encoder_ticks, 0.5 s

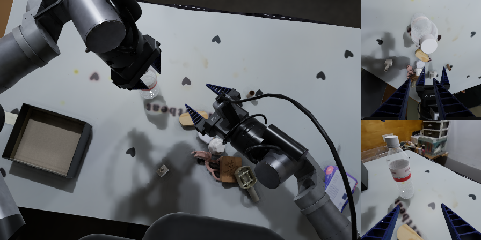R joints -19 -37 38 -103 -62 21 -119, 414 12 136, 54 77 -33, 81 -58 -2, 78. L joints -79 60 -57 -90 100 85 -19, 405 127 259, -2 -24 -97, 87 -48 10, 44. Camera 179 21 1018, 18 3 -98, 16 -99 0
1830,1630,2481,871,1347,2292,690,78,1146,2736,1405,1023,3186,3015,1827,44

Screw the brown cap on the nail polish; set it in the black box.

1986,1520,2309,784,1442,2390,840,49,1311,2859,1457,789,3260,2776,1388,44
